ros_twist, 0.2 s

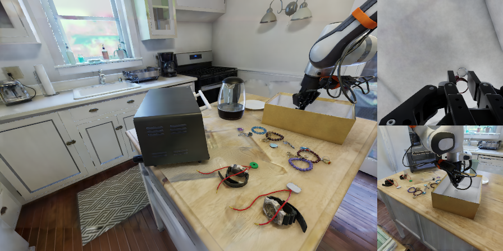R 503 -356 83, 13 -5 -99, 38 93 0, 22. Camera 302 467 382, 71 -53 -47, -63 -78 -6

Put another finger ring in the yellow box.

twist: {linear: {x: 0.001, y: 0.002, z: -0.018}, angular: {x: 0.01, y: 0.00, z: -0.02}}
gripper: {position: 0.004}
